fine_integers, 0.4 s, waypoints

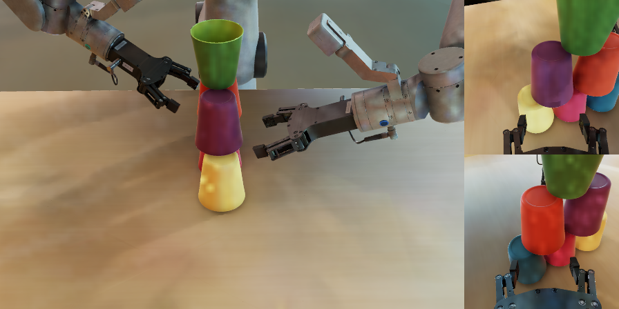R 278 -96 108, 37 82 -44, 91 -41 -1, 70. L 408 43 112, -22 -87 -44, -97 25 -1, 70. Camera 985 -29 556, -77 2 -64, 3 100 0
27832,-9603,10754,-19064,-12247,-11796,6990,40825,4273,11186,13014,-16851,8196,6999

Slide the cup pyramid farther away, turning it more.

35937,-11247,8271,-16143,-14838,-10121,7040,33964,6617,6846,17227,-13952,10831,7040
